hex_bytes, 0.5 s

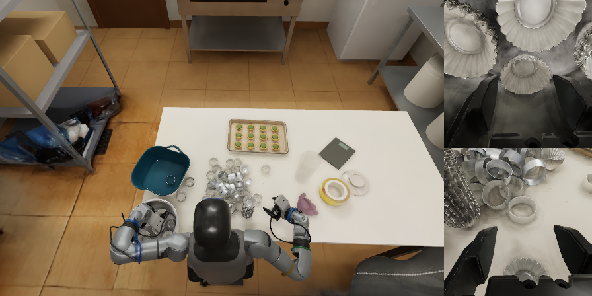R 208 1068 403, -63 48 61, 69 -2 73, 62. L -349 1091 335, -17 98 8, -48 -1 -88, 58. Camera 1123, -1 83 56, 100 1 0

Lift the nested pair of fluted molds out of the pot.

89482894493D71B76A3E47F68057FF8007FE7F86FA
